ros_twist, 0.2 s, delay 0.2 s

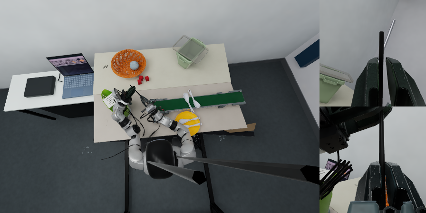R 362 83 240, 76 54 35, 51 -84 19, 6. L 392 115 315, 47 -72 52, -87 -27 41, 9. Camera 53 -4 987, 30 -2 -95, -12 -99 -1

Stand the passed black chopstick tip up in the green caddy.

right_twist: {linear: {x: 0.000, y: 0.000, z: 0.000}, angular: {x: 0.00, y: 0.00, z: 0.00}}
right_gripper: {position: 0.000}
left_twist: {linear: {x: 0.001, y: 0.000, z: 0.001}, angular: {x: 0.00, y: 0.01, z: 0.00}}
left_gripper: {position: 0.000}
